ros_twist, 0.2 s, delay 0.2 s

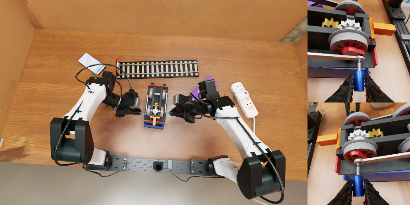R 228 -54 153, -4 79 -61, 98 -9 -17, 11. L 228 107 141, -19 -77 -60, -98 9 19, 11. Camera 28 31 901, 31 1 -95, 5 -100 1

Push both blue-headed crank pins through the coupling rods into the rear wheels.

right_twist: {linear: {x: -0.001, y: 0.001, z: 0.013}, angular: {x: 0.00, y: 0.00, z: 0.00}}
right_gripper: {position: 0.000}
left_twist: {linear: {x: -0.004, y: -0.005, z: 0.013}, angular: {x: 0.00, y: 0.00, z: 0.00}}
left_gripper: {position: 0.000}
